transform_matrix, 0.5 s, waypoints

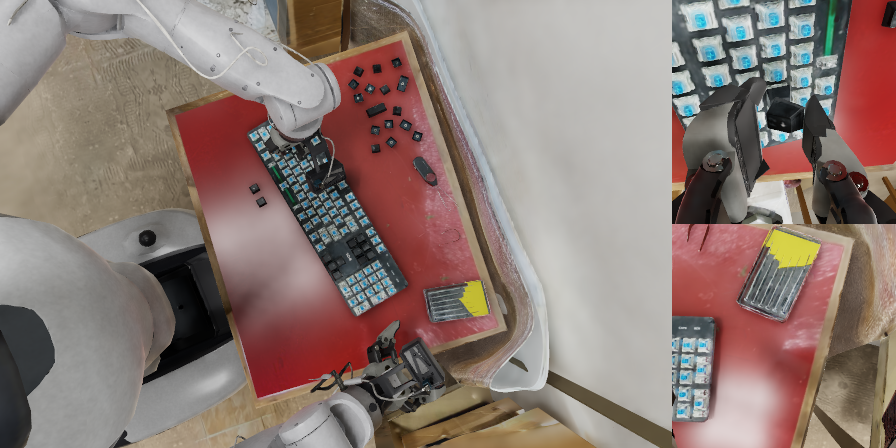R 453 -243 177, 79 12 -60, 16 -99 2, 121. L 384 192 68, -20 -3 -98, -97 -11 20, 19. Camera 383 -48 1068, 3 7 -100, 92 -40 0
right matrix: 0.593 0.165 0.788 0.453 0.112 -0.986 0.122 -0.243 0.798 0.016 -0.603 0.177; gripper: 0.121
left matrix: 0.109 -0.974 -0.199 0.384 -0.994 -0.106 -0.026 0.192 0.004 0.200 -0.980 0.068; gripper: 0.019

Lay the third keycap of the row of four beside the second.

left matrix: 0.116 -0.993 -0.025 0.326 -0.993 -0.116 0.000 0.188 -0.003 0.025 -1.000 0.066; gripper: 0.007
